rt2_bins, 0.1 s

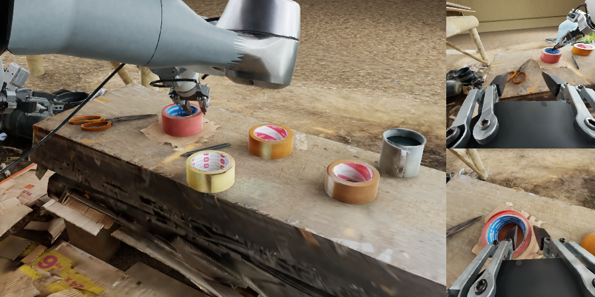R 646 -14 54, 60 22 -77, 35 -94 1, 35. L 424 209 109, 94 -15 -31, -17 -99 -3, 73. Camera -258 -671 561, 74 47 -48, 54 -84 0

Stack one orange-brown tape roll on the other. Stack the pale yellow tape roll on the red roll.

0 127 121 135 128 128 127 145 130 117 128 129 131 123 144
